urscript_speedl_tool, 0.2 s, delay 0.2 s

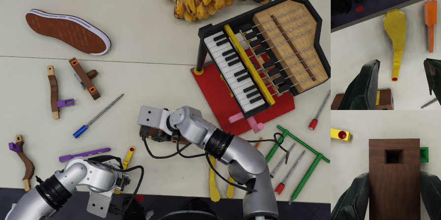R -29 899 238, -50 86 9, 18 -1 98, 50. L -125 873 100, 5 99 11, -94 1 34, 47. Camera 933, 0 95 31, 100 0 0

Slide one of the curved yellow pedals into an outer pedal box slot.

speedl(in_tool([-0.001, -0.003, 0.001, 0.00, 0.00, 0.00]), a=5) # right
rq_move(230) # right
speedl(in_tool([0.000, 0.000, 0.000, 0.00, 0.00, 0.00]), a=5) # left
rq_move(110) # left
